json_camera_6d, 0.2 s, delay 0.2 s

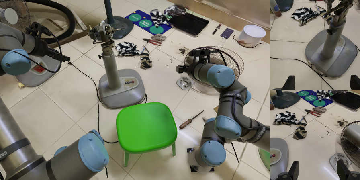R 269 -124 810, -7 -28 96, 99 -9 5, 65. L -357 -169 756, 34 5 94, 83 46 -32, 88. Camera 1056, -2 -54 -84
{"right": {"position": [0.269, -0.124, 0.810], "rotation": [-0.074, -0.957, -0.282, 0.994, -0.092, 0.051], "gripper": 0.065}, "left": {"position": [-0.357, -0.169, 0.756], "rotation": [0.449, -0.885, -0.120, 0.825, 0.462, -0.324], "gripper": 0.088}}

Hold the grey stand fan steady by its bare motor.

{"right": {"position": [0.140, -0.134, 0.811], "rotation": [-0.071, -0.858, -0.509, 0.988, -0.130, 0.082], "gripper": 0.044}, "left": {"position": [-0.293, -0.237, 0.714], "rotation": [0.673, -0.666, -0.320, 0.509, 0.732, -0.454], "gripper": 0.088}}
